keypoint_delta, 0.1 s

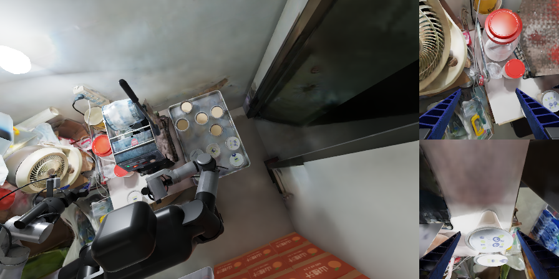R -336 1132 -86, -24 97 -9, 37 0 -93, 103. L -654 909 -47, -6 84 54, 100 1 9, 103. Camera 1217, 0 98 20, 100 0 0

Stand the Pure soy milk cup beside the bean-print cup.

R555489523498499504501499495
